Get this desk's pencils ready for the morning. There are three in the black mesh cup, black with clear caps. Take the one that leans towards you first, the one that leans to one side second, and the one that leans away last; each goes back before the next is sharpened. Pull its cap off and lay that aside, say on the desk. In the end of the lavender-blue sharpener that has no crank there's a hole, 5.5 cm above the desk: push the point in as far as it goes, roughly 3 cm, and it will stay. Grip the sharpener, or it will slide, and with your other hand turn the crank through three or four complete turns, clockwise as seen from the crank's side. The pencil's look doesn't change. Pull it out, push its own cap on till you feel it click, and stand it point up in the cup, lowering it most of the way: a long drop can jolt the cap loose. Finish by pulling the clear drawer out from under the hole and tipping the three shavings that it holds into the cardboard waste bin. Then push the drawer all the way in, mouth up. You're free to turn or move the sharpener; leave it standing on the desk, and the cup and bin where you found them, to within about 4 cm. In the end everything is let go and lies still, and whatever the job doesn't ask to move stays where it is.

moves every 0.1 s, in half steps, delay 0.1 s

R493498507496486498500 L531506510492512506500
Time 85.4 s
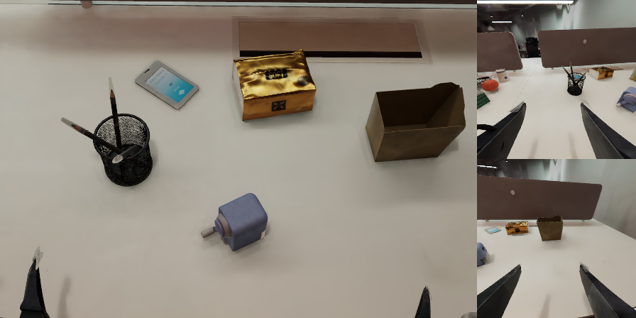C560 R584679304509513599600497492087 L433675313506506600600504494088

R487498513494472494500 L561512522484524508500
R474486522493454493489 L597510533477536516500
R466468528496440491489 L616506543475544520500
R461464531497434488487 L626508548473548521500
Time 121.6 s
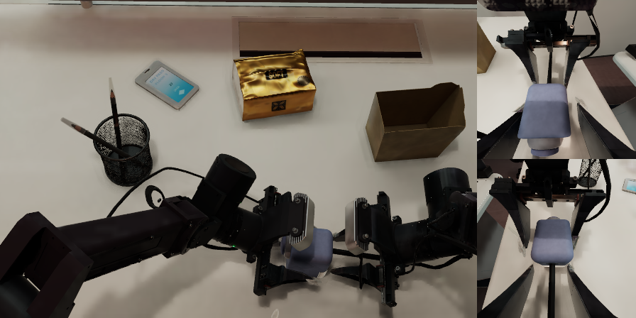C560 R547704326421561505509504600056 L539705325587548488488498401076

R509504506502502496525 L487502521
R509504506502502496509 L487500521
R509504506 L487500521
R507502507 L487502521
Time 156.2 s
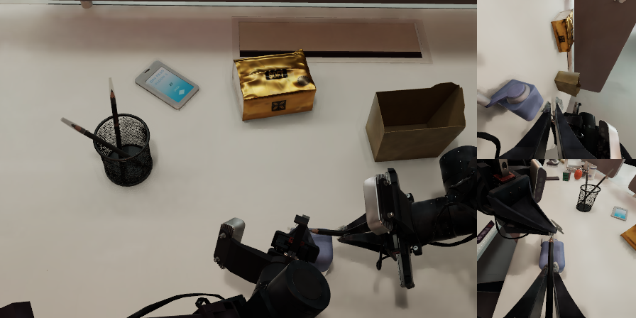C560 R546689328413550500501502600006 L533685329532544584518410540009

hold
L515504497
L529508497
L539508498
R493498497 L549508494
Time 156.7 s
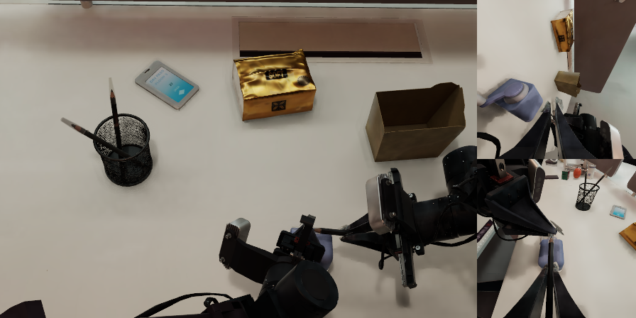C560 R548689328414551501502501600006 L535686330530544585518410540009

R489496495 L539506490499508498493
R496496498 L532506493499506498493
R492496496 L540504492498508497493
R491496494 L539504490496510498493
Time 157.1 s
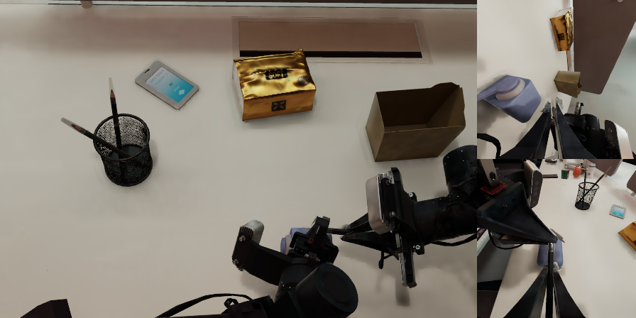C560 R548689329414552502503501600006 L539687330527543586518410539009

R487492492496498505495 L535502488494512494493
R484488491496498508495 L534502486494514492493
R483488490496498508495 L527500487496514491493
R483488490496498508495 L520498487496514491493
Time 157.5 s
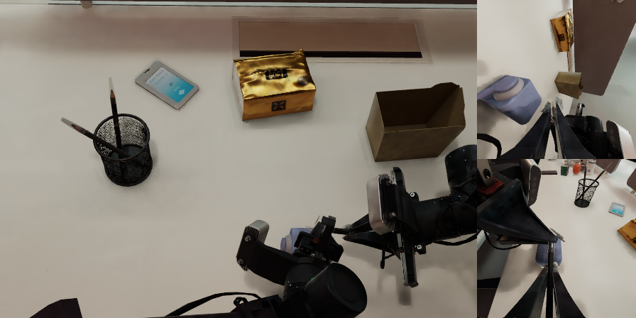C560 R549690329415553502503500600006 L540687331525544587520410540009

R483488490496498508495 L514496485496514491493
R483486492497498509495 L511494488496514493493
R487486495498498508495 L508494490496512493493
R489486498501498509495 L509494492496512493493
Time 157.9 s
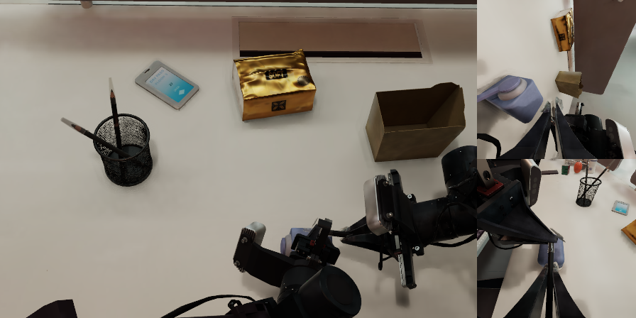C560 R548690328415553501503503600006 L539687330526544586520410539009

R490486500503498508495 L510494493496510493493
R493488500503498508495 L511494495498508494493
R494488502503498508495 L511496495498508494493
R494488502503498508495 L511496495498508494493
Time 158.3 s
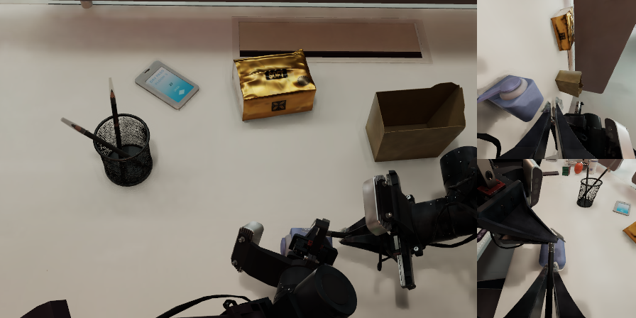C560 R547690328415553500502504600006 L538687329528544585520410540009

R494488502504500507495 L511496495497508495493
R494488502504500507495 L512494497497506495493
R494488502504500507495 L511496495497506495493
R494486502504498507495 L512494497496506493493
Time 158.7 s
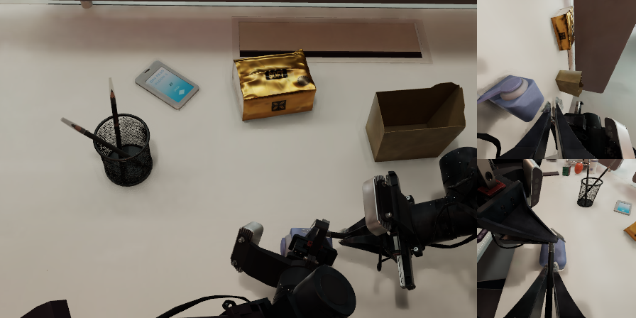C560 R547691328415553499502505600006 L538687329528544585520410539009

R494486502504498507495 L514494495497508492493
R494486502504498507495 L513494494497508492493
R494488502504500507495 L514494495497506492493
R494488502504500507495 L514496495497506495493
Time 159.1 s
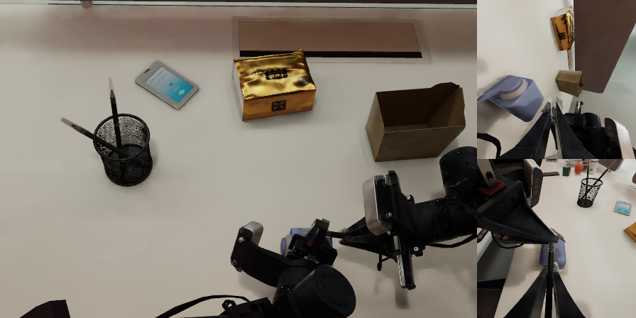C560 R547690328415553499502504600006 L538687329528544585520410539009

R494488502504500507495 L512494497497506495493
R495488503503500505495 L514494495497506492493
R495488503503500505495 L514496495497508492493
R494488502503500505495 L514494495497506492493
